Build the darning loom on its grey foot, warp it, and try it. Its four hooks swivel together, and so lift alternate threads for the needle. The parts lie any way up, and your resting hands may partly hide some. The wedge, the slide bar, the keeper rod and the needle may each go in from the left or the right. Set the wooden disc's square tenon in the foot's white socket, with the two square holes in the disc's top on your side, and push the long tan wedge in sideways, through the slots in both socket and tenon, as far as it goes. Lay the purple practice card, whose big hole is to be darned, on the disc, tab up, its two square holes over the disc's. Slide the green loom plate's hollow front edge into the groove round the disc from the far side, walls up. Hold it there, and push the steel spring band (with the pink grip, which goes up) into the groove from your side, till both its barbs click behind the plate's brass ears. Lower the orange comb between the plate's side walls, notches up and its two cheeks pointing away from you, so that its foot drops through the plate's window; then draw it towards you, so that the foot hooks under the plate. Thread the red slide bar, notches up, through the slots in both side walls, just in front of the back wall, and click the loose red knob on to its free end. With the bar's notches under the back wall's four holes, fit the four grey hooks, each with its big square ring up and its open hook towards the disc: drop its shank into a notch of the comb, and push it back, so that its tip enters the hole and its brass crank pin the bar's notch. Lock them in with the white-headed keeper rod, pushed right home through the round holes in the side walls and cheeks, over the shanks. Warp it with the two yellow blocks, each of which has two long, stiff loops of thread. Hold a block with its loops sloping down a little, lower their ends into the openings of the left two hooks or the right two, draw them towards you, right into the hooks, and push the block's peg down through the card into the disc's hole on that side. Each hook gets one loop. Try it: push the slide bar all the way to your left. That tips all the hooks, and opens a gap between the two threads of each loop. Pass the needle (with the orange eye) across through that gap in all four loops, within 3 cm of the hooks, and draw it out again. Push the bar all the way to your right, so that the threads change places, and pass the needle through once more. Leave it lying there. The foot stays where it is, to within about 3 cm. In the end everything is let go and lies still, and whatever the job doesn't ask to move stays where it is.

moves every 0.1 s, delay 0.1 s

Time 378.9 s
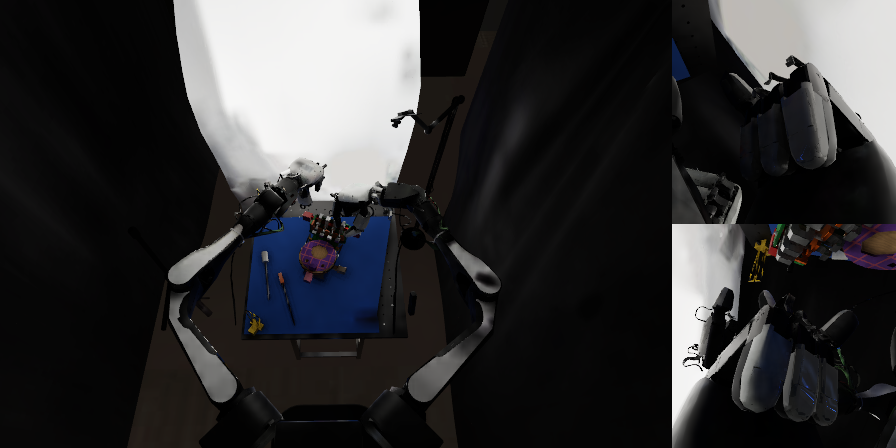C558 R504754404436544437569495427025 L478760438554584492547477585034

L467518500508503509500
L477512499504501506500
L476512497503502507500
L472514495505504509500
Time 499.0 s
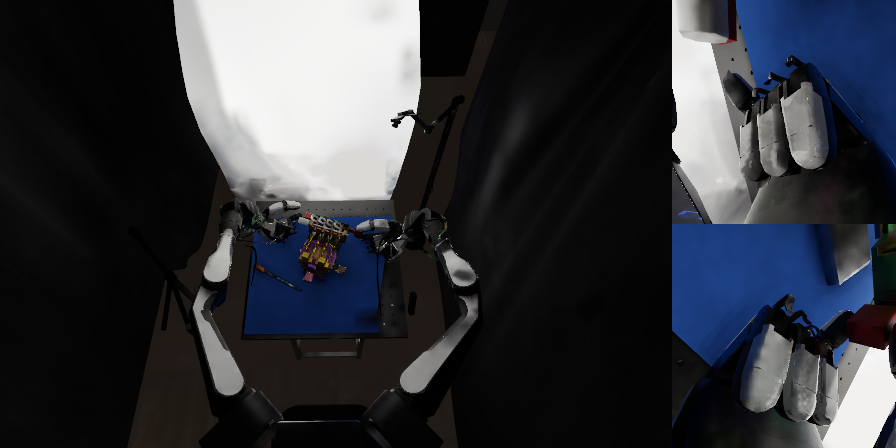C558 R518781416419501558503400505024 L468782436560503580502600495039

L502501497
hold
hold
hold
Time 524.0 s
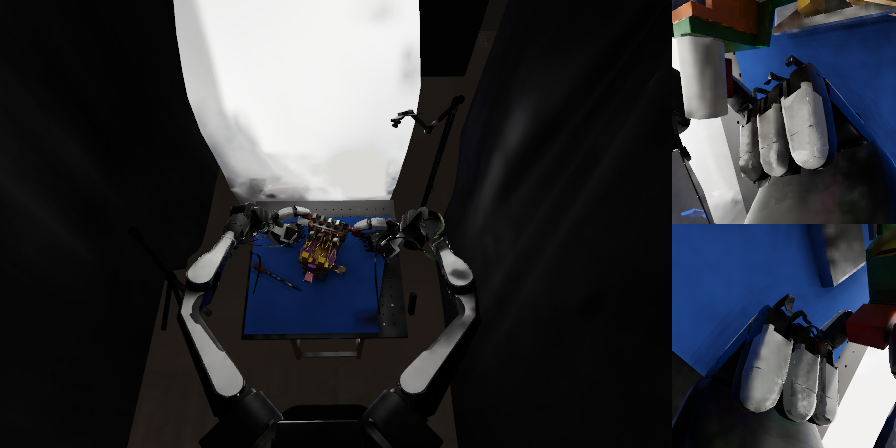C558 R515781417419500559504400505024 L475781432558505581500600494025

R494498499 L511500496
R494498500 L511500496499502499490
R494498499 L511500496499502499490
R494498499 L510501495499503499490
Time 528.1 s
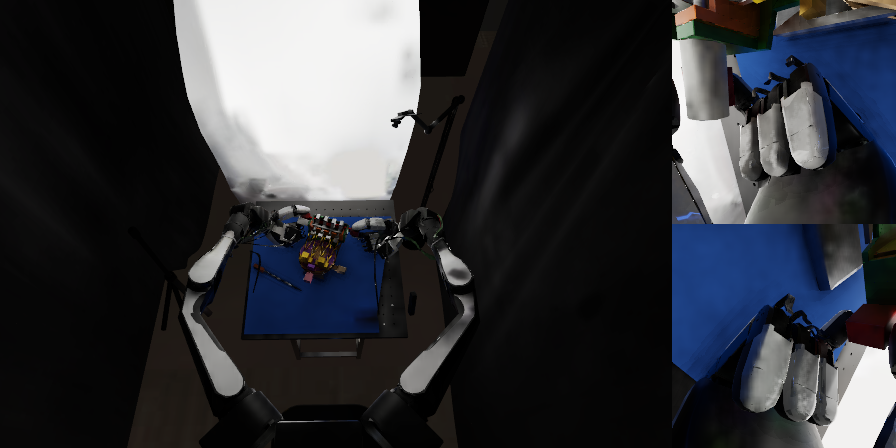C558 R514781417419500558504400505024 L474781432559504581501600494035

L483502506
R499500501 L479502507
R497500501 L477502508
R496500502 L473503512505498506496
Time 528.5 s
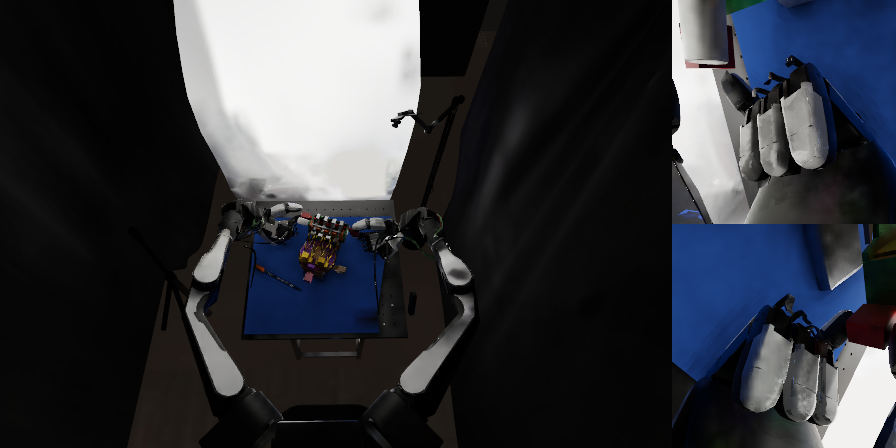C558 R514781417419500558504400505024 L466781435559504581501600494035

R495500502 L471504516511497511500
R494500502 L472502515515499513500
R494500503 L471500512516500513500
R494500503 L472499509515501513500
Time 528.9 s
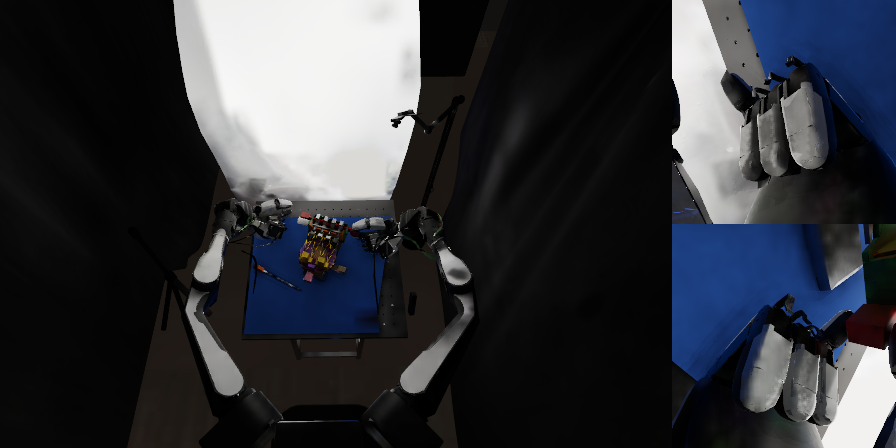C558 R514781418418500558504400506024 L457782441557498582486598512035

R494500502 L473498507515502513500
R494500502 L476496505515503513500
R494500502 L478495503515504513500
R494499502 L481494500514506512500
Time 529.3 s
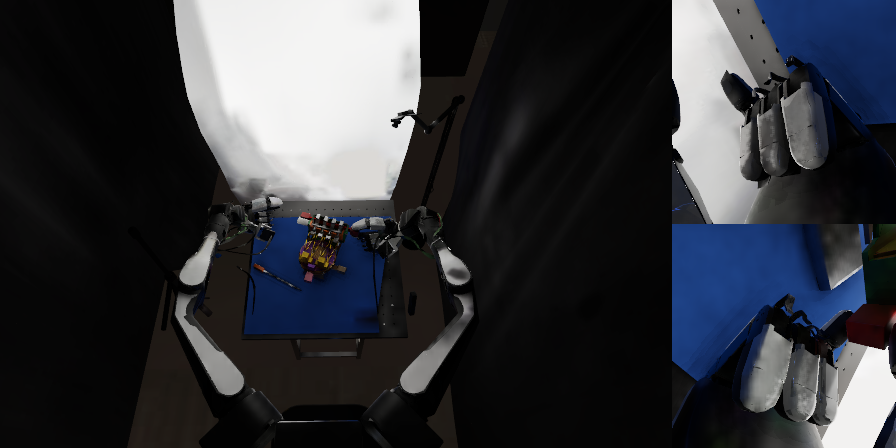C558 R514781418418500558504400506024 L448781443562492578470589533035

R494500501 L482493499514506512500
R495500501 L483493498514507512500
R496500500 L485493496513508512500
L487493494513508512500
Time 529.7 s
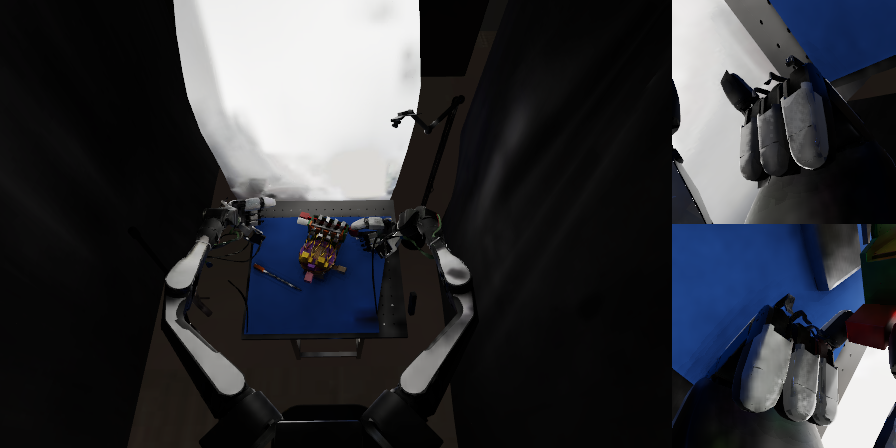C558 R513781418419500558504400505024 L443779443571488569461575553035

L490494493513509513500
L492494491512510512500
L494494490511511511500
L495495488511511512500
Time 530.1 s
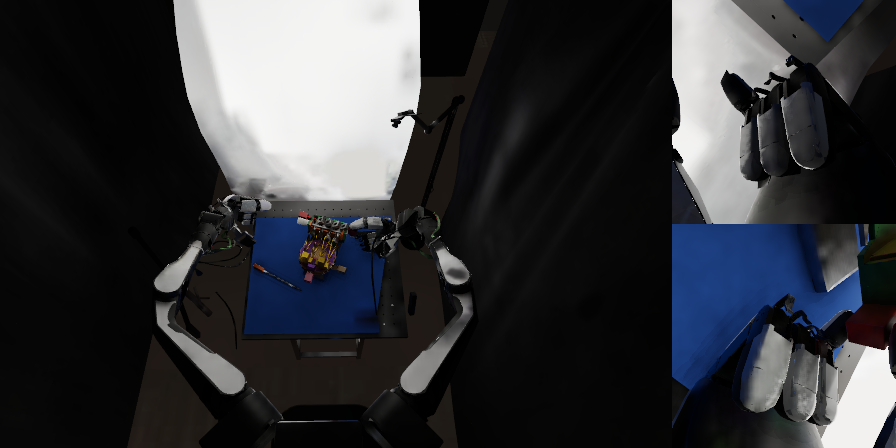C558 R513781418419500558504400505024 L440777440582489556459558571035

L495495487511511512500
L497496485510513512500
L498497484510513511500
L498497484510512510500
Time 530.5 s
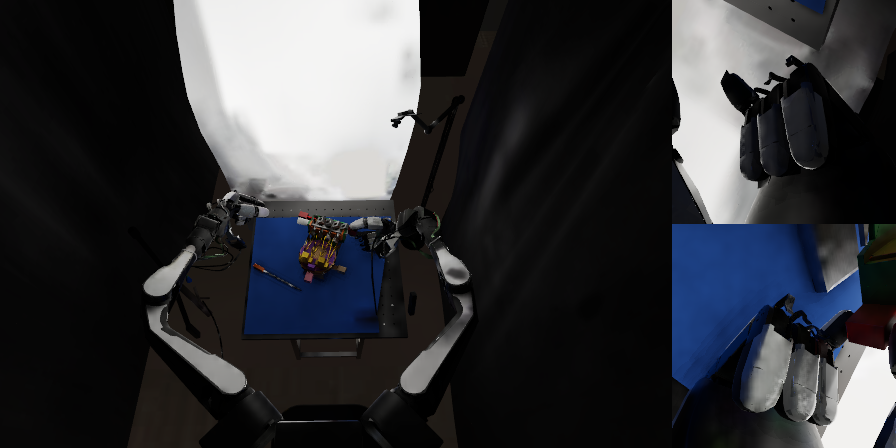C558 R513781418419500558504400505024 L439775435592496540465540585035

L499499482509512511500
L500500481508513511500
L500501480508514512500
L501502479508514511500
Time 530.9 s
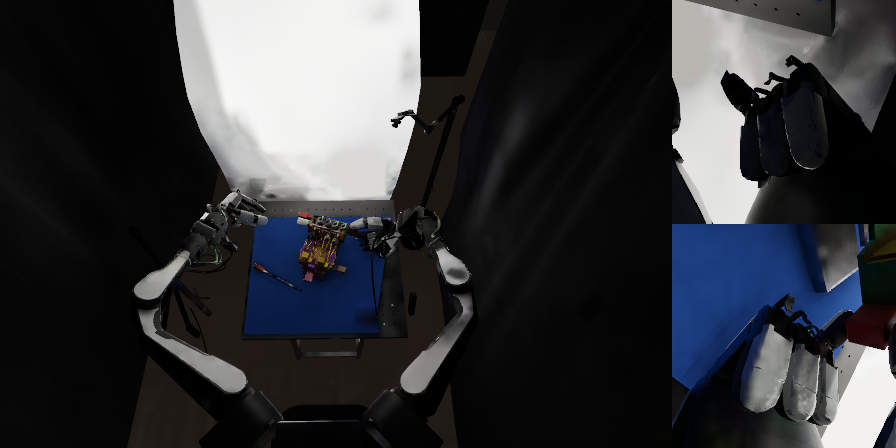C558 R513781418419500558504400505024 L440775428597507522477523594035

L501503478508514511500
L500504477507515511500
L500505477506515511500
L499506476507515512500
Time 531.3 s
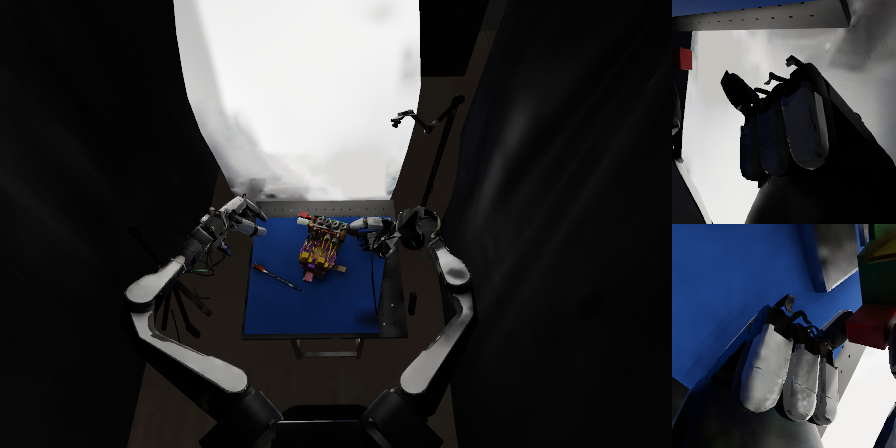C558 R513781418419500558504400505024 L440777419598521503494511599035

L500507476507514512500
L500507475505514511500
L500507474505514510500
L498509474505515511500
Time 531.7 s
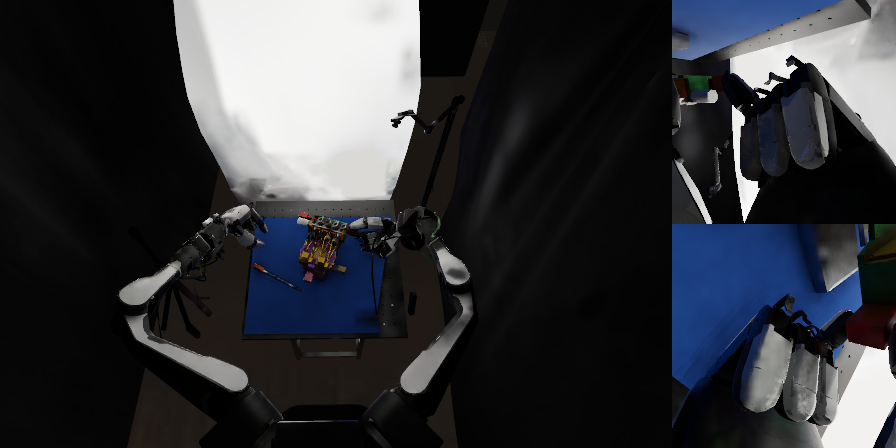C558 R513781418419500558504400505024 L440781409592537486514502599035

L497510474504515511500
L496511476505515511500
L496511479504513510500
L497508483502509507500
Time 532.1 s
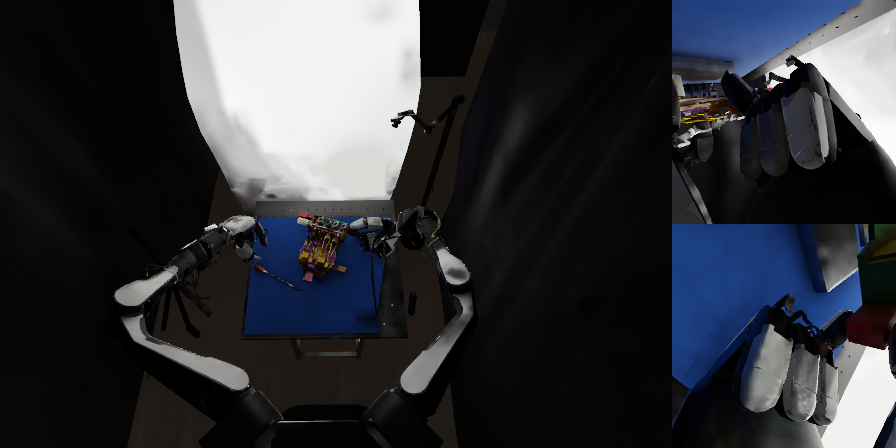C558 R513781418419500558504400505024 L439785400581551472534499594035

L497508488502507505500
L496508490502505504500
L497508492501504504500
L498506493500504503500
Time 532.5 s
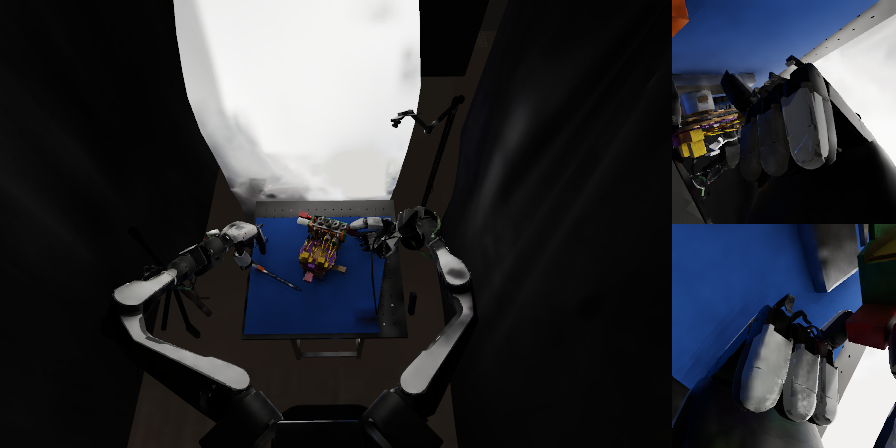C558 R513781418419500558504400505024 L438788396575557467541499591035

L498506494501504503500
L498506495501503503500
L499506494500503502500
L499505495501503502500
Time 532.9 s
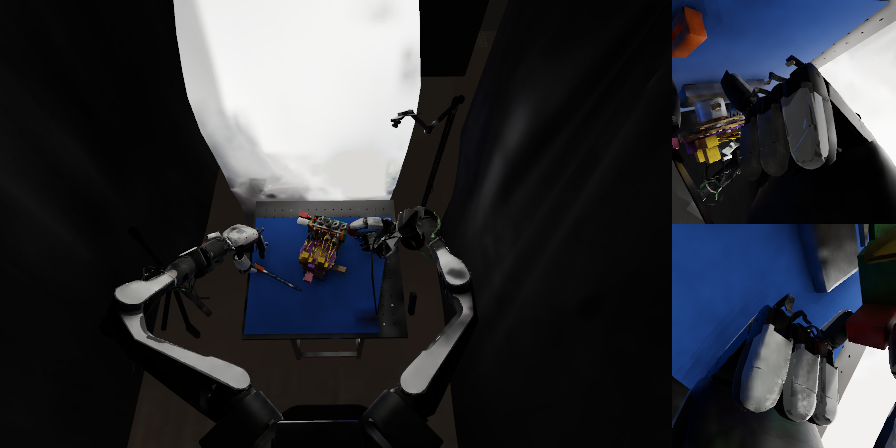C558 R513781418419500558504400505024 L437790394572560465545499589035

L499504497
L500501498
hold
hold
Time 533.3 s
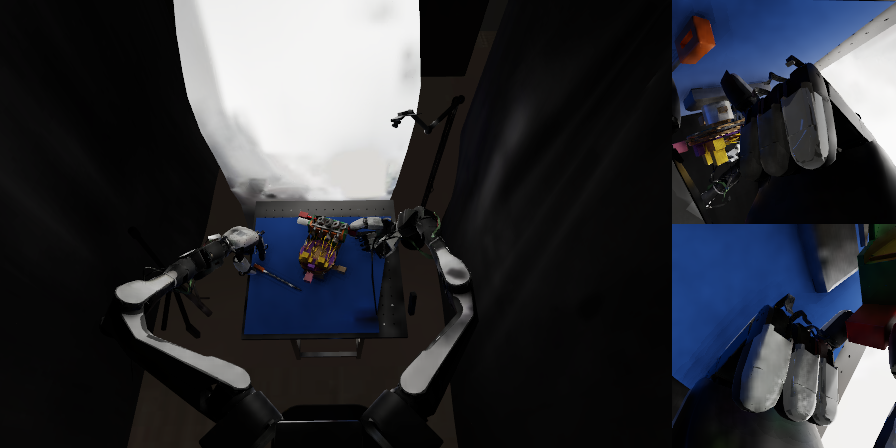C558 R513781418419500558504400505024 L436791393570561464547499588035

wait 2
R499500501 L500508500500500500493
R498500501 L501515500500500500493
L502518499499500500495
L503517499
L503513500
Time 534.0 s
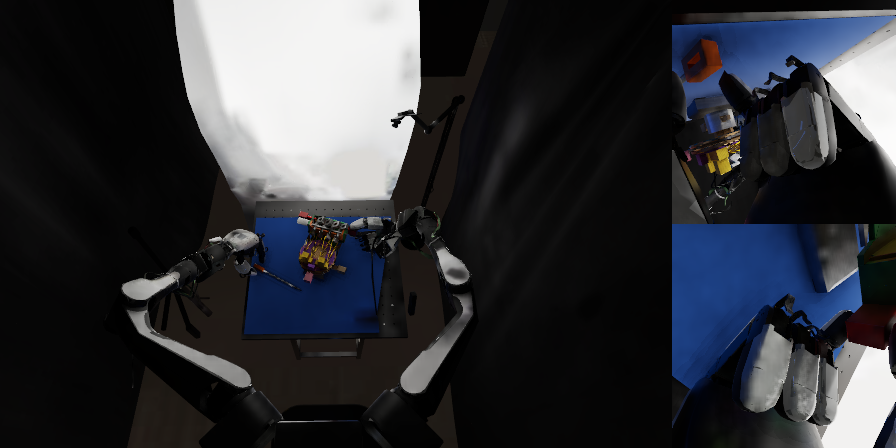C558 R513781418419500558504400505024 L436796393570562464547499588030

L502510500499500499500
L502507500
L501506500
L501504500
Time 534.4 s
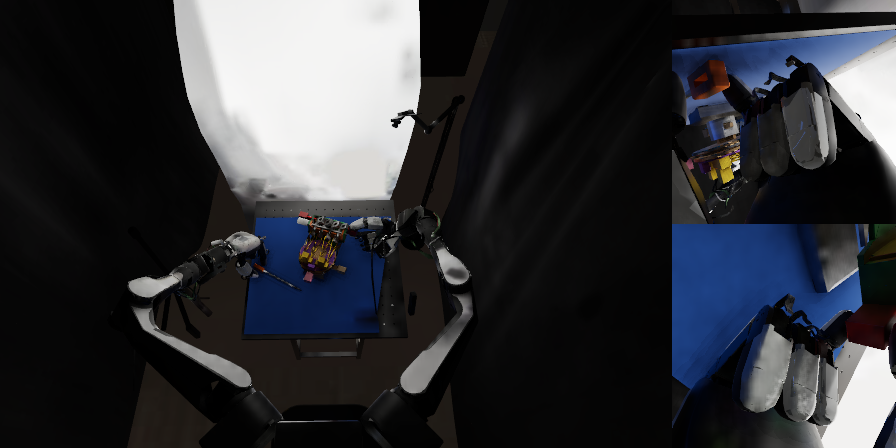C558 R513781418419500558504400506024 L437798393571561464547498589030

L501503500
L501503500499500500472
L501503500499500500472
L501502500500500500484
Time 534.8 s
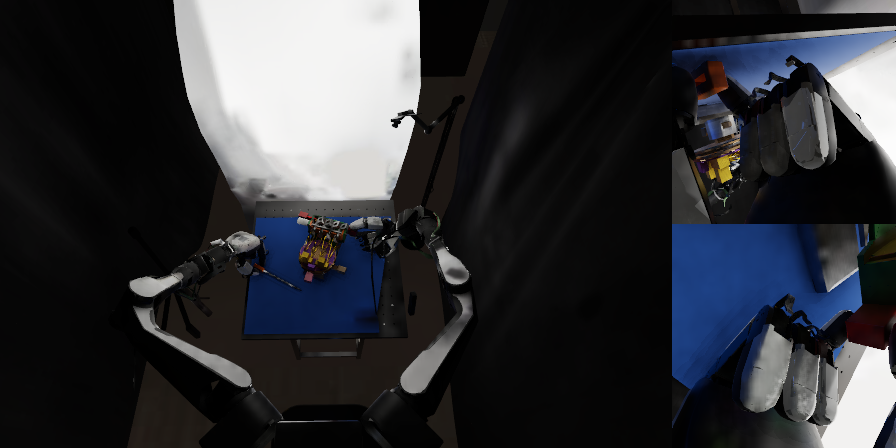C558 R513781418419500558504400506024 L437799394572560464546498589010

L500502499500500500493
L500501499499500501493
L500501499499500501493
L499494499
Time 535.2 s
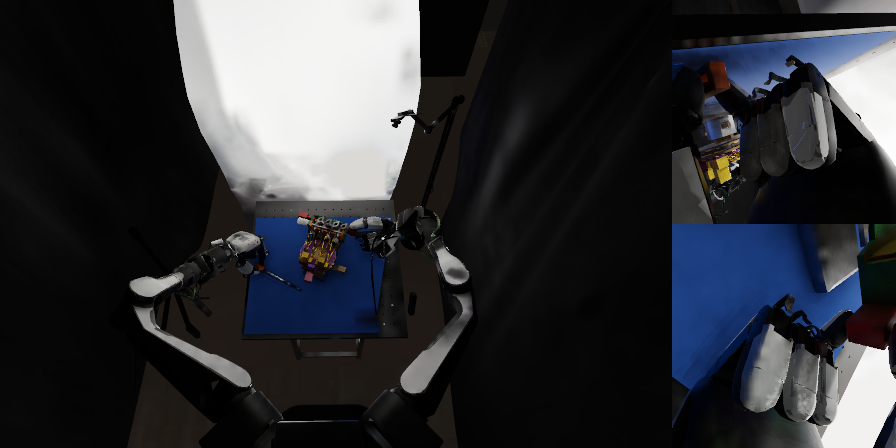C558 R512781418419500558504400505024 L437799394571560464546499589010

L499489499500501501493
L499485501
L498487503
L498487503
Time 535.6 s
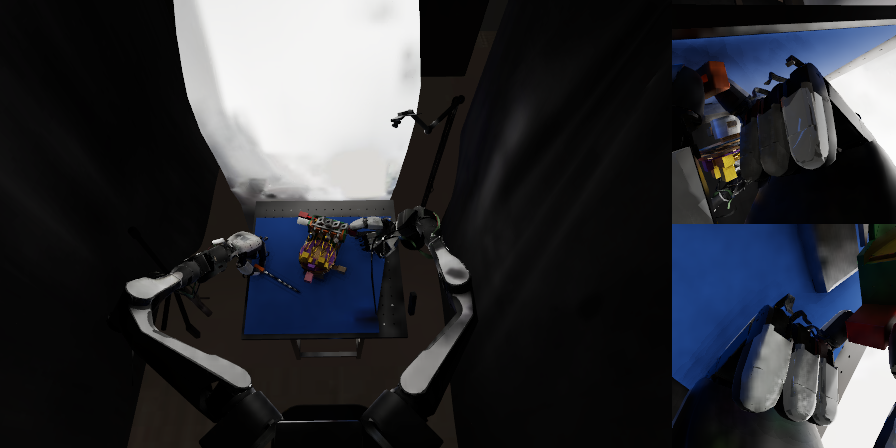C558 R512781418419500558504400505024 L437797393569561462548500588010

L499488502
L500487502
L500486503
L499486503
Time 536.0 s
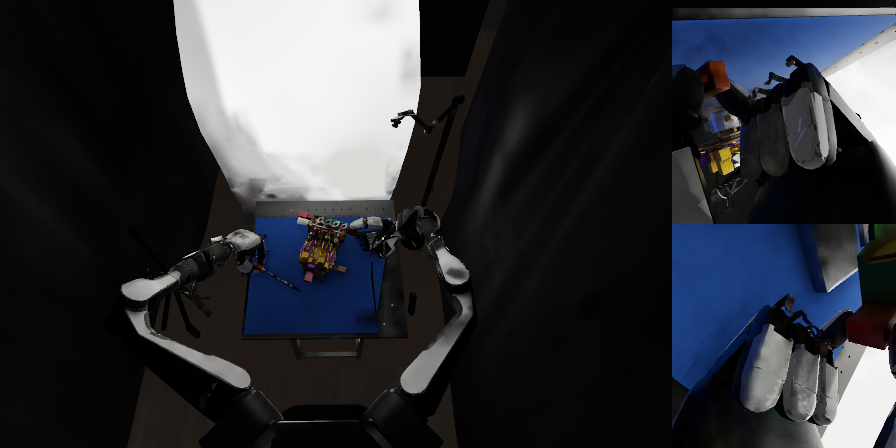C558 R512781418419500558504400505024 L437794393569561462548501588010

L498488503
L499491502
L500494502
L500495501
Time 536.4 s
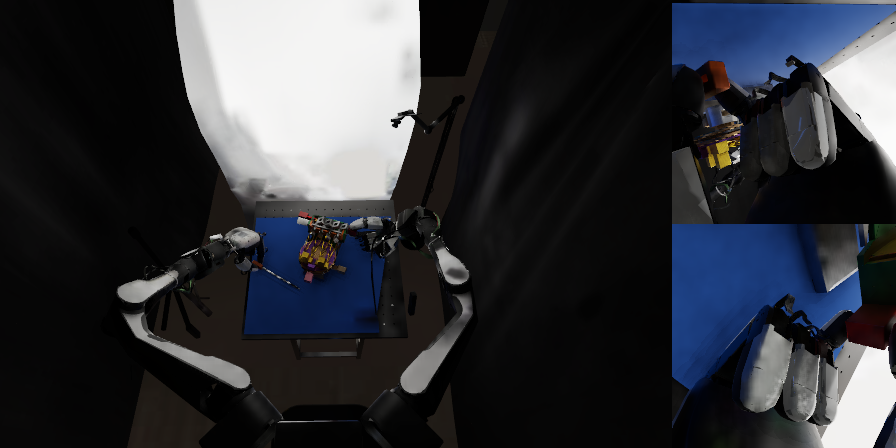C558 R512781418419500558504400505024 L437792393569562462548500588010

L500495502
L500495502
L499497501
L499498501
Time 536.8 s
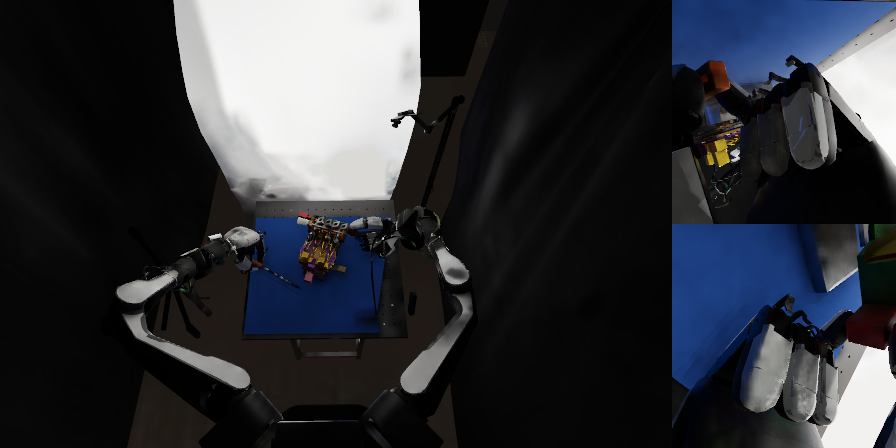C558 R512781418419500558504400505024 L437791393570561463547500588010

hold
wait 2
L494482511505500498493
L488465521509501496493
L481468531511501496493
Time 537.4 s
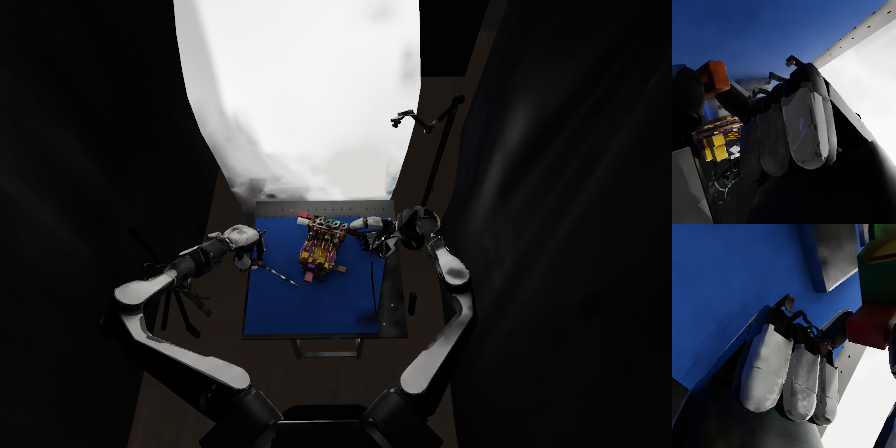C558 R512781418419500558504400505024 L436785396571560464549494587010

L477480535510500498493
L479489536508500498493
L491495522505501498493
L494498523506500497493
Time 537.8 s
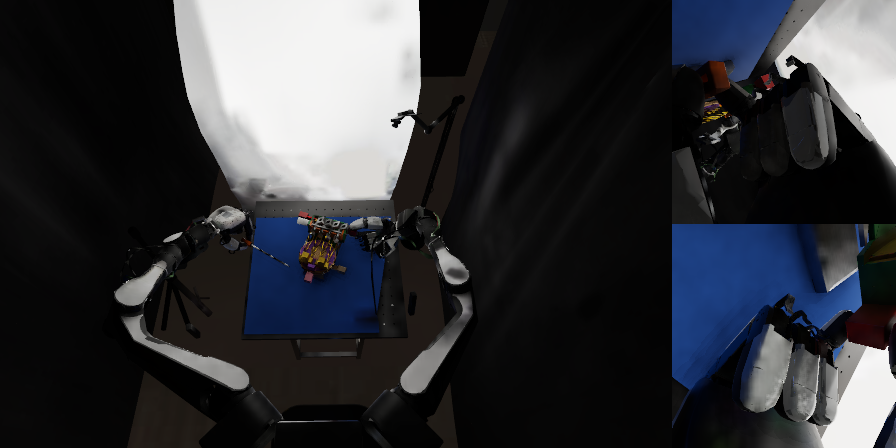C558 R512781418419500558504400505024 L428779409573562472548483586010

L494499530508498495493
L491499534509497495493
L494502521505498497493
L502502517506496495493
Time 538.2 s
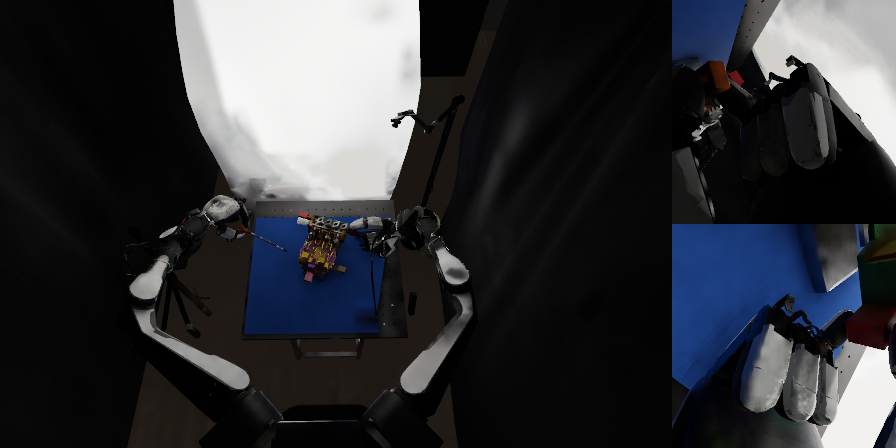C558 R512781418419500558504400505024 L425777419578559480544471585010

L505502518507495493493
L507503516506495493493
L509504509506495495493
L513503502504497495493
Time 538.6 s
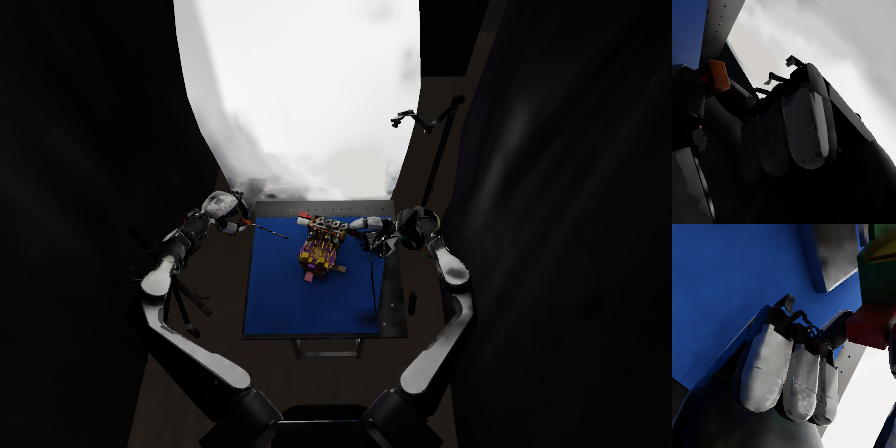C558 R512781418419500558504400505024 L427777426584554493534459585010

L514502498502498496493
L512502499503498497493
L511501498502498496493
L510501498502498496493
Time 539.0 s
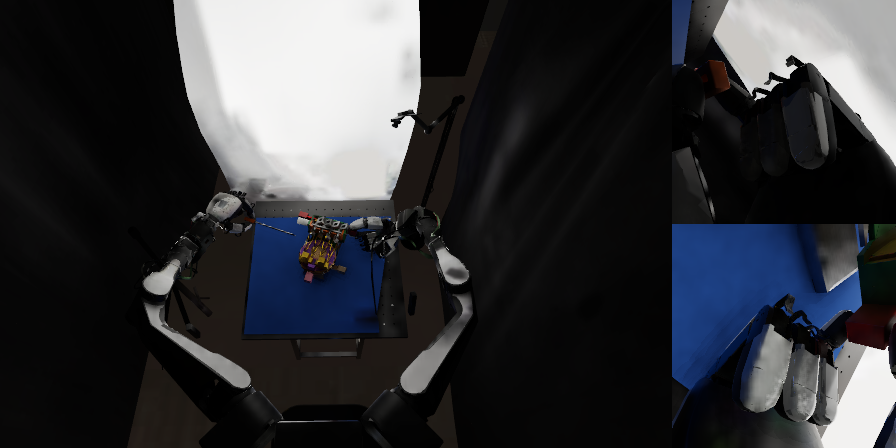C558 R512781418419500558504400505024 L431777426587550498529454584010

L510501499503498497493
L507501499
L505501498
L502501499
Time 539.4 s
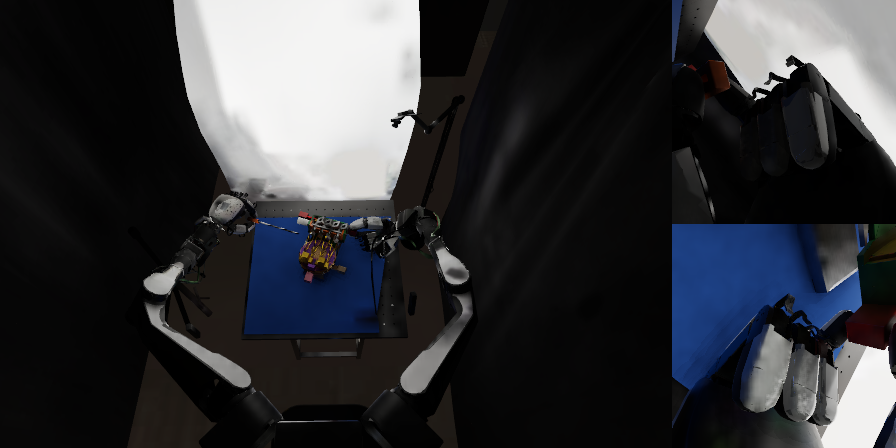C558 R512781418419500558504400505024 L433777425588548501526451583010

hold
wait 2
L504501499
L506500499
L508501498
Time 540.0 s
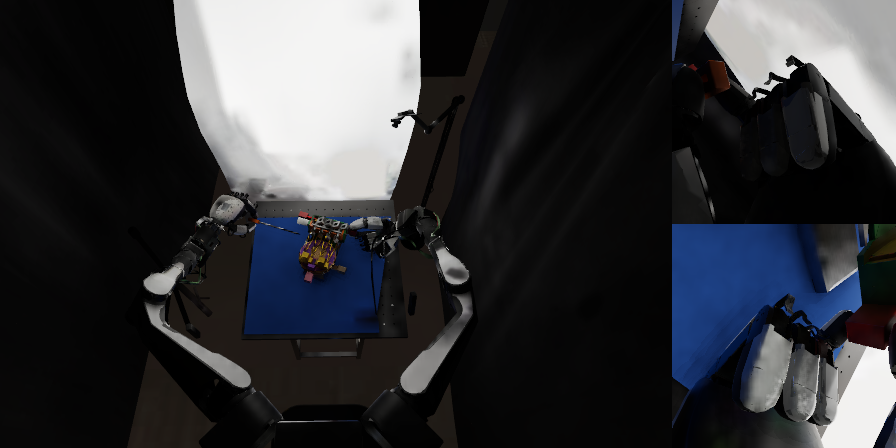C558 R512781418419500558504400505024 L434778425588548501526451583010

L507500498
L507500498
L505499498
L503499499
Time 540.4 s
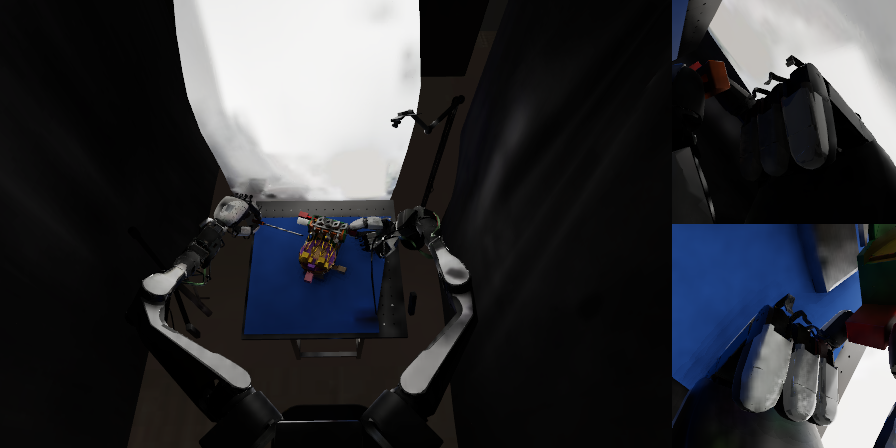C558 R512781418419500558504400505024 L437778424588548501526451583010

hold
hold
hold
hold
L500499499500498500493
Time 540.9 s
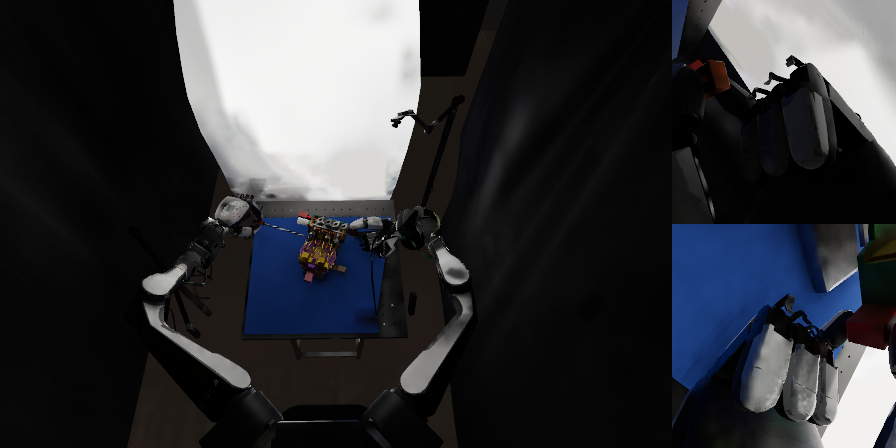C558 R512781418419500558504400505024 L437777424588548501526451583010

hold
L510499495
L518500494
L525500492
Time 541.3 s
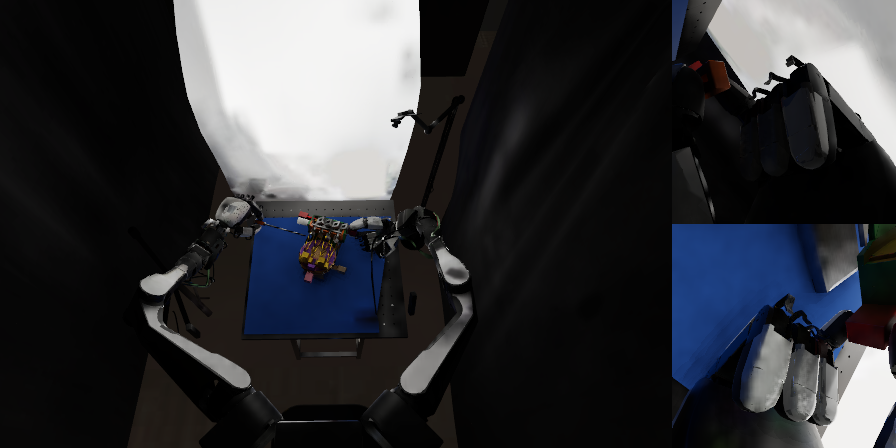C558 R512781418419500558504400505024 L440777423587549503525451583010

L527500491
L526500491
L525500490
L526499490
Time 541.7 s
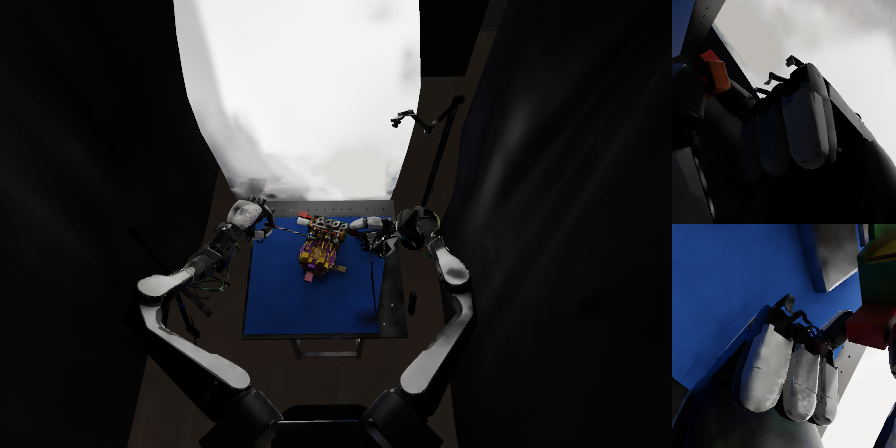C558 R512781418419500558504400505024 L449777420587548503525451583010

L527499490
L527500490
L525500490
L517501493
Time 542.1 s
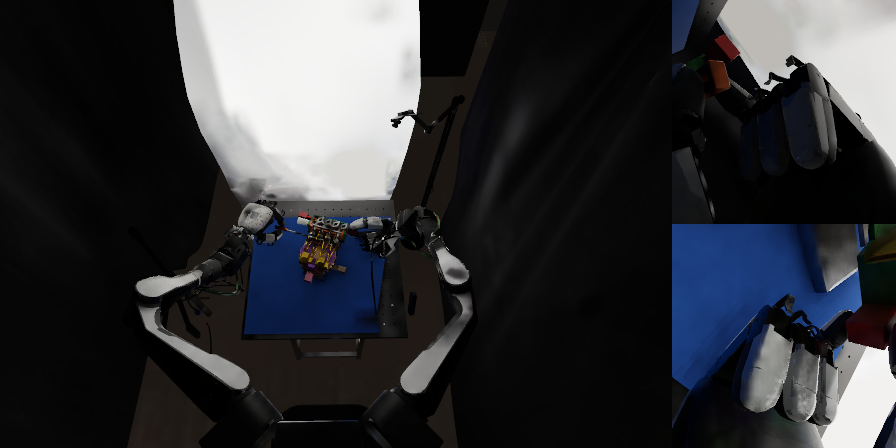C558 R512781418419500558504400505024 L457777417587549503524451583010

L516501494
L514501495
L515500494
L512501494
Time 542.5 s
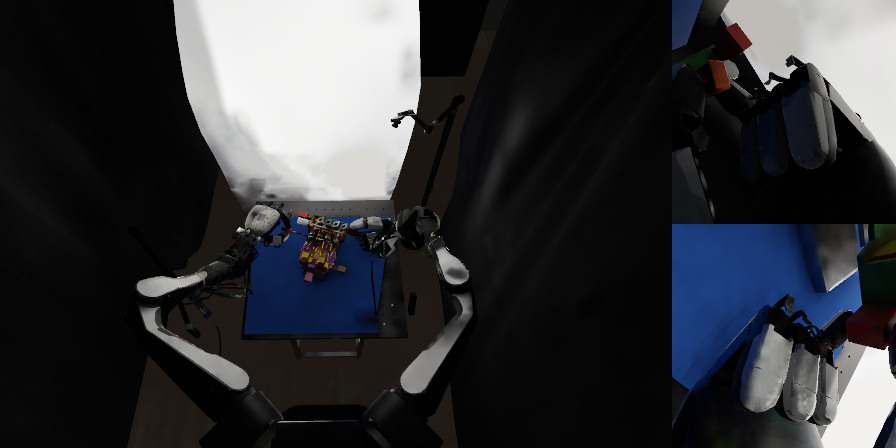C558 R512781418419500558504400505024 L462777415588548503524451583010

L510501495
L508500497
L509500497
L507501497
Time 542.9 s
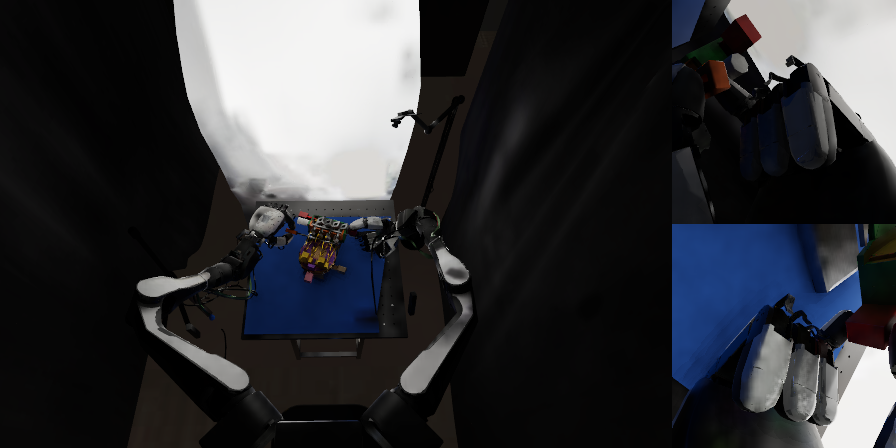C558 R512781418419500558504400505024 L465776414588548503524451583010

L507501496
L507501496
L506501497
L504501498
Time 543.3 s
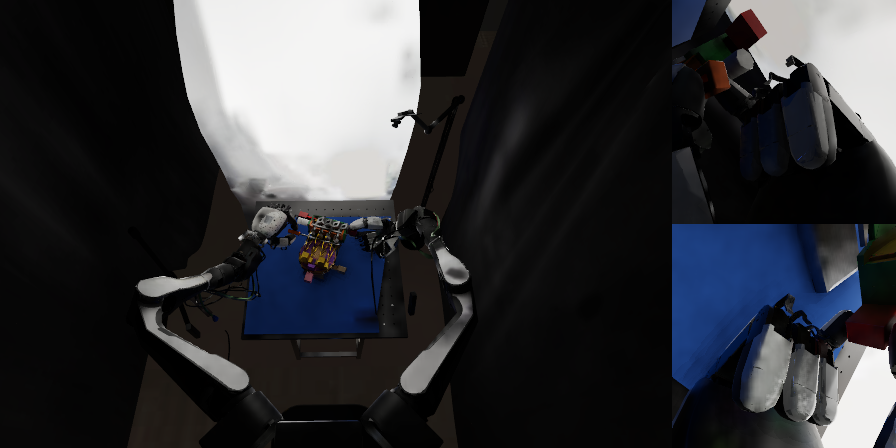C558 R512781418419500558504400505024 L467777413588548502524451584010

L502501499
L502501499
L501501499
hold
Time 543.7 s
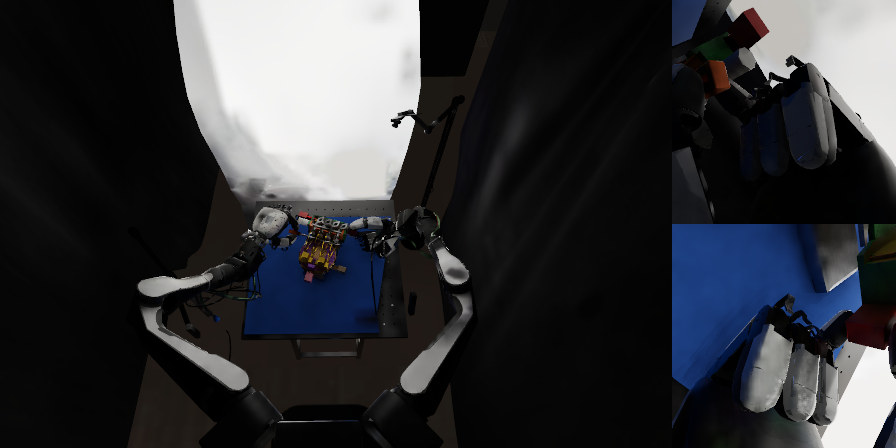C558 R512781418419500558504400505024 L467777413588548503524451584010

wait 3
L489501503
L477501507
L467501511
L462500514501497502494
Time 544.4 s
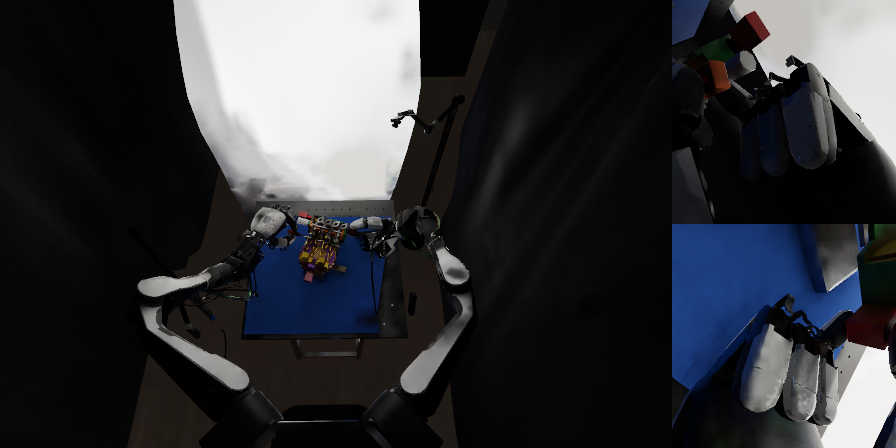C558 R512781418419500558504400505024 L463777414589546500525452584010

L463500514501498502494
L465500513
L466500513
L468500512502498502494
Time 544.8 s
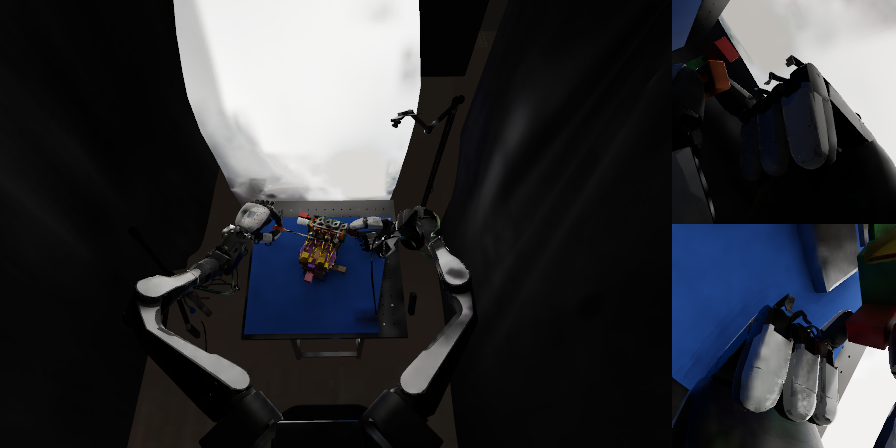C558 R512781418419500558504400505024 L451777419589546501524452584010

L475500509
L481500506
L485500505
L486500505
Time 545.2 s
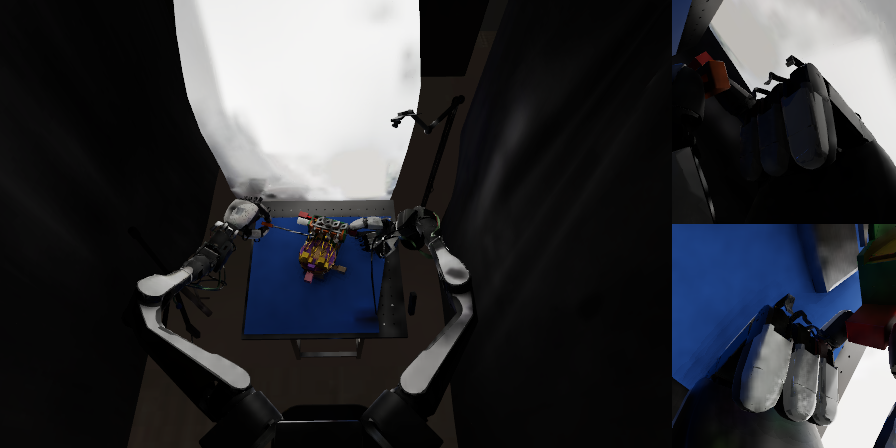C558 R512781418419500558504400505024 L443777422588547503523451584010

L488500504
L492501503
L493501502
L493500502
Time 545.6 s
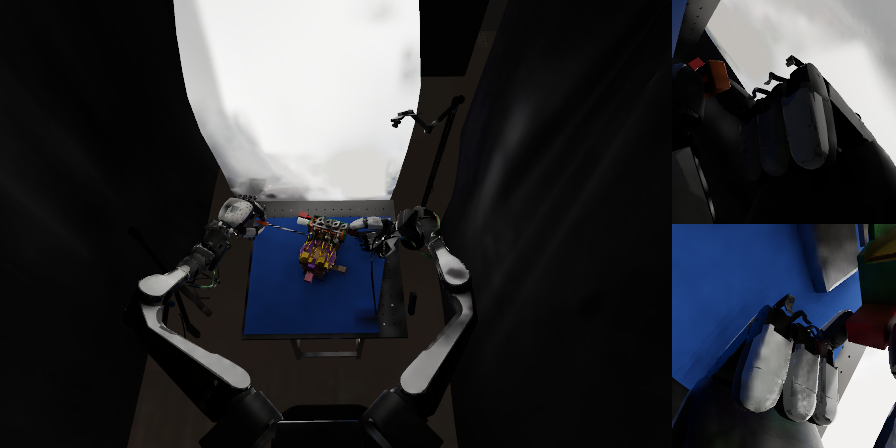C558 R512781418419500558504400505024 L440777423588547503523451584010

L492500503
L493500503
L495501502
L498500500
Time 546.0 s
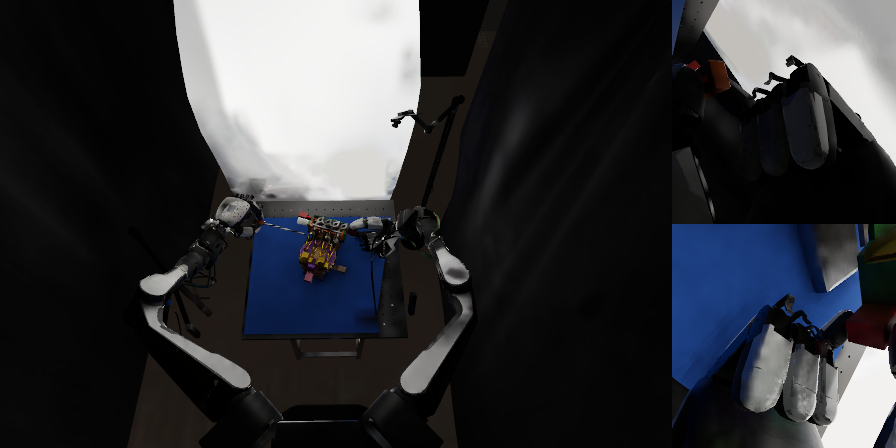C558 R512781418419500558504400505024 L438777424588548504523451584010

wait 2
R503500499
R506500499
R506500499
R507500498
